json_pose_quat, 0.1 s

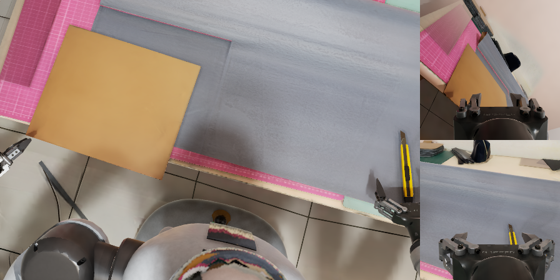R 297 -344 134, 78 21 -59, 26 -96 0, 102. L 177 487 108, 86 -46 -23, -3 -50 86, 57. Camera 99 36 1211, 16 4 -99, 24 -97 0
{"right": {"position": [0.297, -0.344, 0.134], "rotation": [0.061, -0.884, -0.118, -0.449], "gripper": 0.102}, "left": {"position": [0.177, 0.487, 0.108], "rotation": [0.440, 0.749, 0.234, 0.436], "gripper": 0.057}}

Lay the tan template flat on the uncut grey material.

{"left": {"position": [0.158, 0.508, 0.079], "rotation": [0.479, 0.718, 0.291, 0.412], "gripper": 0.046}}
